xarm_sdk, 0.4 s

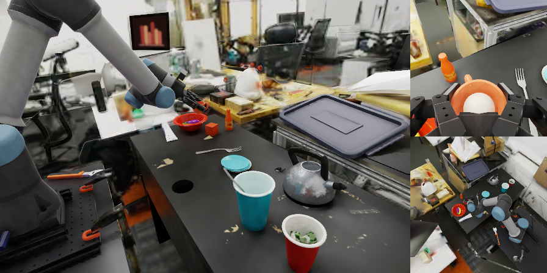R 645 206 158, 67 -38 -64, -49 -87 0, 54. Camera 206 -642 462, 42 80 -43, 87 -49 -9
arm.set_servo_cartesian([645.3, 206.2, 157.5, -180.0, -49.9, -29.6])
arm.set_gripper_position(540)

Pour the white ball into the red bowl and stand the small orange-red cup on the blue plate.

arm.set_servo_cartesian([643.4, 207.7, 160.9, -179.7, -49.8, -29.4])
arm.set_gripper_position(535)
